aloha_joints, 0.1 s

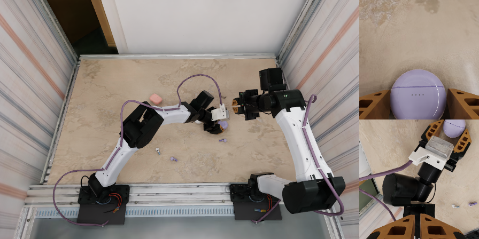R joints 7 68 72 -64 -23 89, 267 -209 244, 42 43 -80, -85 -11 -51, 3. L joints -50 139 97 -6 32 28, 313 -199 13, -3 -77 -64, -100 3 1, 49. Camera -174 0 939, 49 0 -87, -1 -100 0
[-0.868, 2.422, 1.693, -0.113, 0.552, 0.496, 0.53, 0.115, 1.186, 1.251, -1.109, -0.394, 1.546, 0.03]

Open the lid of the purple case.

[-0.869, 2.337, 1.506, 0.337, 0.545, 0.366, 0.07, 0.119, 1.166, 1.220, -1.084, -0.370, 1.547, 0.02]
